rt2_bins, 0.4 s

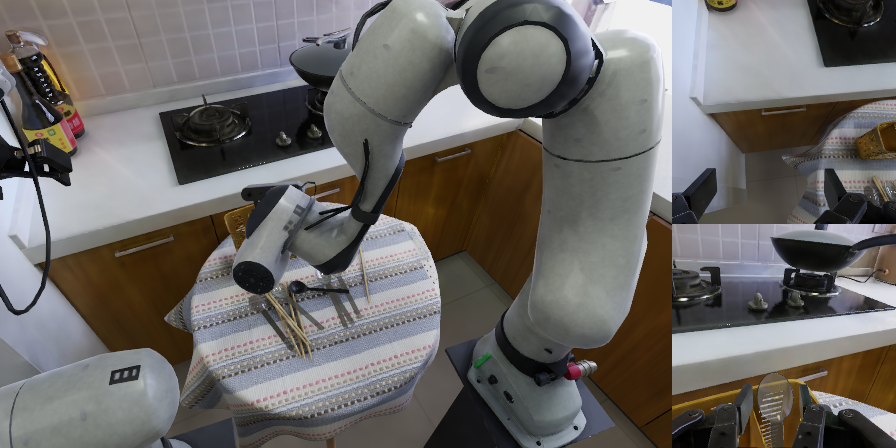R 474 -5 163, 86 -34 -38, -32 -94 11, 43. L 351 391 412, 50 -3 -86, 1 -100 4, 87. Camera -197 92 791, 65 -21 -73, -30 -95 0

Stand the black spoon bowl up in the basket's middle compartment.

0 109 135 150 124 133 133 130 128 128 128 128 128 128 1
